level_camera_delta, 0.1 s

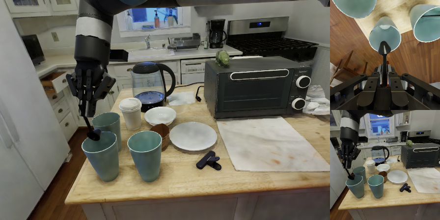R -194 178 357, -17 88 -45, 94 0 -35, 9. Camera 409, -3 48 88, 100 6 0

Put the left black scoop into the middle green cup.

R500507500500500500491
